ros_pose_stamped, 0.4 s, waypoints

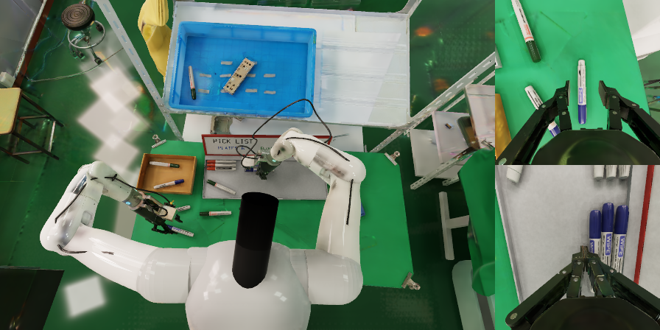R 421 -51 28, 4 21 -98, 100 -1 4, 0. L 165 294 78, -28 -43 -86, -95 28 17, 46. Camera 32 10 1247, 33 -1 -94, 1 -100 1
right_pose: {position: {x: 0.4214, y: -0.0506, z: 0.0283}, orientation: {x: -0.704, y: -0.702, z: -0.089, w: 0.060}}
right_gripper: {position: 0.0000}
left_pose: {position: {x: 0.1653, y: 0.2940, z: 0.0784}, orientation: {x: 0.595, y: -0.757, z: 0.086, w: 0.255}}
left_gripper: {position: 0.0462}

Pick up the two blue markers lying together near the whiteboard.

right_pose: {position: {x: 0.4150, y: -0.0512, z: 0.0523}, orientation: {x: -0.703, y: -0.703, z: -0.085, w: 0.064}}
left_pose: {position: {x: 0.1657, y: 0.2940, z: 0.0785}, orientation: {x: 0.596, y: -0.757, z: 0.086, w: 0.254}}
left_gripper: {position: 0.0460}
